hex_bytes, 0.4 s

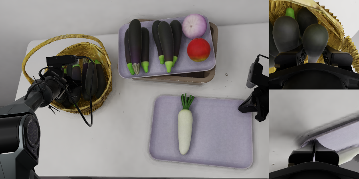R 198 845 316, -61 79 -3, -34 -30 -89, 0. L -385 785 410, -32 85 42, -95 -26 -19, 34. Camera 863, -15 89 43, 99 17 0

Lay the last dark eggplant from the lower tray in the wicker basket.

7AC83775581C809806FFF7F88107E87FA80A7F0796
